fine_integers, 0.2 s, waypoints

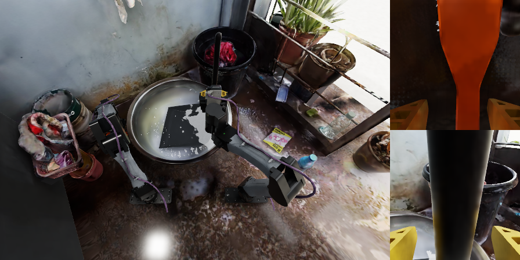R 367 -71 342, 100 -8 -2, -7 -100 6, 62. L 334 433 34, -3 8 -100, 100 7 -3, 49. Camera -171 1 958, 50 1 -87, 0 -100 -2
36710,-7100,34164,21845,-212,21271,6191,33409,43274,3431,-20869,-22373,-588,4859

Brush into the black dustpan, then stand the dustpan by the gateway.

37151,-6853,34913,21910,-107,21613,6153,34047,44360,3228,-20693,-22267,-1363,4868
